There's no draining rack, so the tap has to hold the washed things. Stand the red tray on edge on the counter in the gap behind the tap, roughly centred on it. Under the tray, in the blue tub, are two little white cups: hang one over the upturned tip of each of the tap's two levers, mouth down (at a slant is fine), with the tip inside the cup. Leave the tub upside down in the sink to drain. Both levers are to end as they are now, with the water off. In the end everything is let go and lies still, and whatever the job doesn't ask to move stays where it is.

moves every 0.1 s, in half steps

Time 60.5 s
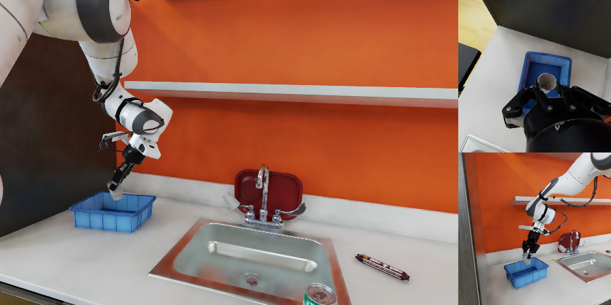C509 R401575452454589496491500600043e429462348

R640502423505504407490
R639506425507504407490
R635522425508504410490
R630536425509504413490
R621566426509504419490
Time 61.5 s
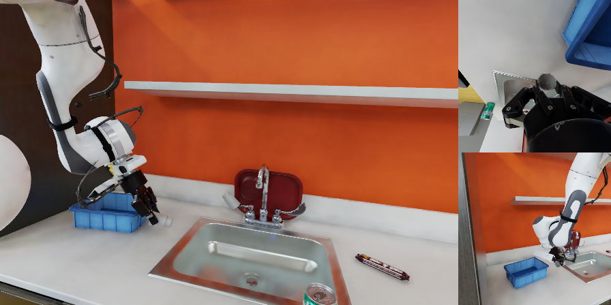C509 R446594426551586502493502600043e416455339

R515574511503500488490
R507568518503500493490
R506550522
R504532526
R503520528
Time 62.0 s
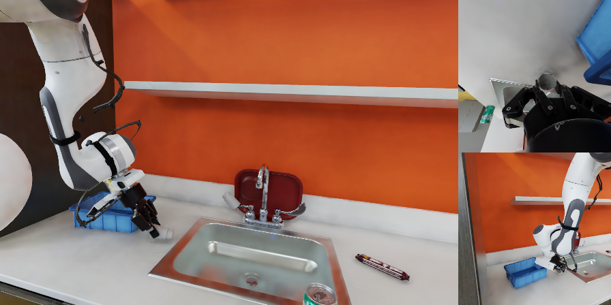C509 R447602424554584502493502600043e414459345

R503512528
R502510525
R503512523
R503512519
R503512514
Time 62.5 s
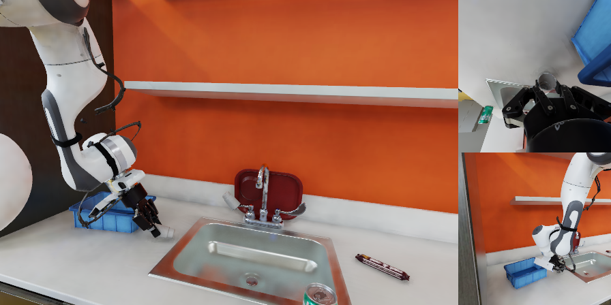C509 R448603427555584503493501600043e414460346

R501508509
R501506503
hold
hold
R500502496
R500502496
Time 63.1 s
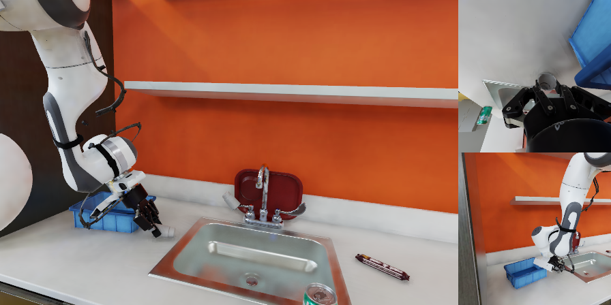C509 R448603428555583504493500600043e413461347

R500502496499500502520
R500500496499500502520
R500500496499500502520
R500500496499500502513
R499496497
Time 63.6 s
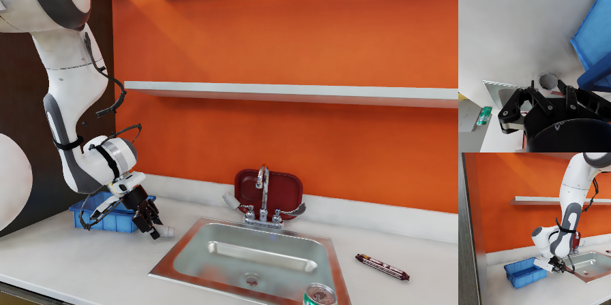C509 R448604428555584504493501600064e413462348

R499494497
R499494497
R499494497
R499494497
R499494497
R499494497
R499494497
R500496496500500515500
R502500496498500530500
